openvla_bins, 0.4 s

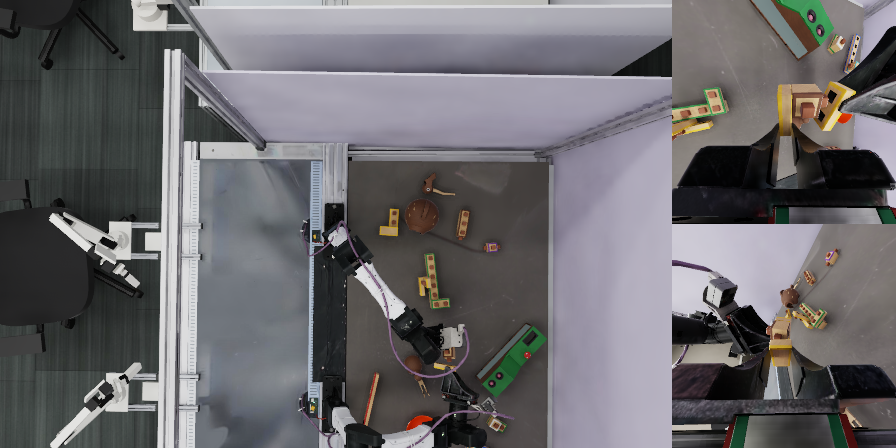R 361 460 1762, 14 -98 13, 47 18 86, 31. L 318 388 1794, 66 34 67, -5 91 -42, 15. Camera 2009, -3 -2 -100

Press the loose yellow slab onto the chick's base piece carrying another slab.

128 128 128 128 128 128 0 128 128 128 128 128 128 0
